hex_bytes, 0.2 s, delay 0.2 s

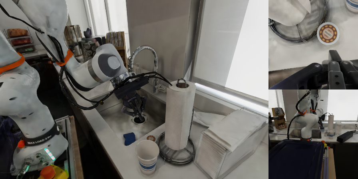R 0 412 476, 39 89 -26, -87 26 -41, 1. Camera 550, -4 48 88, 100 8 0

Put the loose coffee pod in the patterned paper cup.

7F681B8477F581A65BFEF
